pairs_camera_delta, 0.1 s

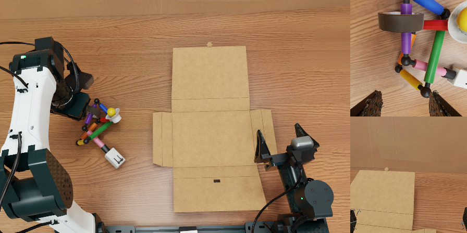R 258 38 740, -17 -91 37, 99 -16 4, 90. L -270 -7 810, 2 38 92, 95 28 -13, 37. Camera 895, -1 -36 -93

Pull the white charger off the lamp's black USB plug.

R: position x=+0 y=+0 z=+0 | L: position x=-2 y=-5 z=+8 rotation rx=+1.3 ry=+0.7 rz=+0.2 grip=-1
